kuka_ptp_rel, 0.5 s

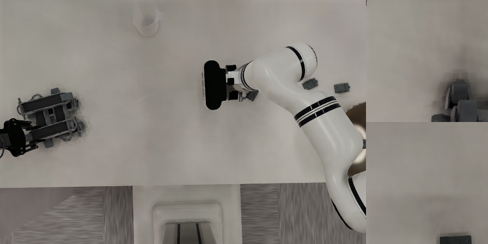R joints 63 117 -100 -28 -138 -66 108, 418 -104 20, 9 11 -99, 99 6 10, 15. L joints -18 -82 83 41 105 85 107, 286 397 65, 9 -39 -91, 96 27 -2, 30. Camera 295 20 720, 3 0 -100, -2 -100 0

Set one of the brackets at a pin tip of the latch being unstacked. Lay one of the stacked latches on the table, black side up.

R: PTP_REL {A1 -2.86, A2 -1.69, A3 -1.12, A4 -9.21, A5 -0.77, A6 -5.50, A7 4.12}
R: GRIP(0.0)
L: PTP_REL {A1 4.02, A2 1.01, A3 -0.48, A4 12.83, A5 -0.46, A6 3.21, A7 -8.54}
L: GRIP(0.0)
